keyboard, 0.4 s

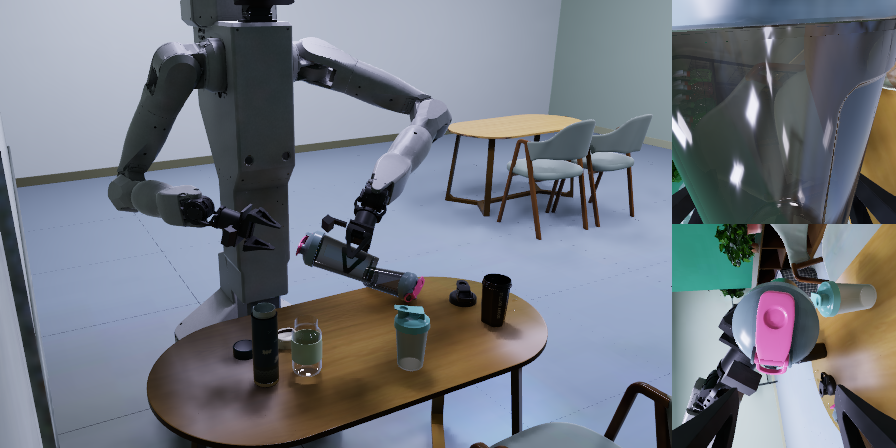R -161 580 1494, 93 27 -23, -27 96 6, 59. L 34 630 1445, -33 56 -76, -7 79 61, 78. Base. Head 0 64. Camera 932, 0 34 94, 100 0 0

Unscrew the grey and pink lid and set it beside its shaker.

R> d12 r2 s6 i2 e1 L> r2 x40
